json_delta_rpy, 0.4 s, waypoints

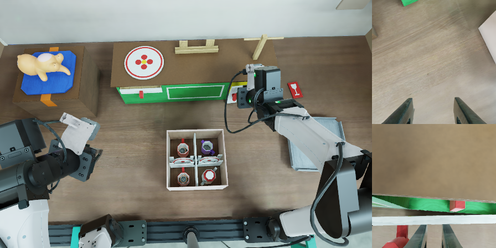R 435 -189 114, 65 6 -76, 7 -100 -1, 9. L 212 262 231, 46 -20 -87, -40 -92 0, 34. Camera 68 28 791, 35 -1 -94, -3 -100 0

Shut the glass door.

{"right": {"position": {"x": 12.7, "y": 1.0, "z": -2.0}, "rotation": {"roll": -0.9, "pitch": 0.6, "yaw": -3.2}, "grip": 0.09}, "left": {"position": {"x": 0.1, "y": -0.1, "z": 0.1}, "rotation": {"roll": 0.0, "pitch": -0.1, "yaw": 0.0}, "grip": 0.37}}
